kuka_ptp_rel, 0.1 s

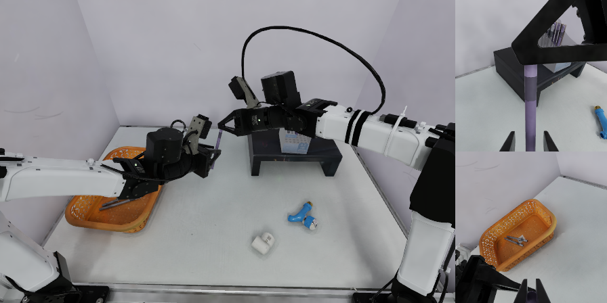R joints 44 107 98 -16 -24 17, 357 31 303, 32 86 -40, 76 -49 -43, 7. L joints -50 88 52 19 -10 -7, 325 53 235, 74 -62 -27, -63 -78 7, 25. Camera -169 10 668, 75 1 -66, 2 -100 1

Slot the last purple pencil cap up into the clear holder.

R: PTP_REL {A1 -0.02, A2 -0.01, A3 -0.05, A4 0.05, A5 -0.02, A6 -0.01}
R: GRIP(0.0)
L: PTP_REL {A1 -0.05, A2 -0.65, A3 -0.30, A4 -0.32, A5 -0.05, A6 -0.01}
L: GRIP(25.5)
